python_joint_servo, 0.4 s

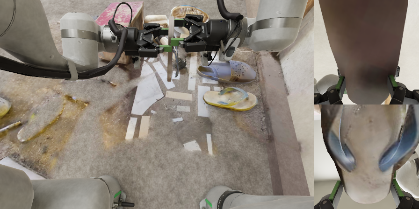R joints 12 7 -16 -129 88 86 49, 503 3 361, -1 100 0, -100 -1 4, 90. L joints 8 8 -4 -131 -87 88 -41, 497 0 334, 0 -100 1, 100 0 -4, 76. Camera 72 -2 700, 44 7 -90, 8 -100 -4
right.servo_j([0.201, 0.114, -0.273, -2.257, 1.538, 1.495, 0.848])
right.gripper.move(0.090)
left.servo_j([0.136, 0.138, -0.064, -2.292, -1.516, 1.528, -0.713])
left.gripper.move(0.076)

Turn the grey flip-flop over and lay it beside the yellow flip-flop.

right.servo_j([0.208, 0.095, -0.284, -2.272, 1.538, 1.502, 0.849])
left.gripper.move(0.036)
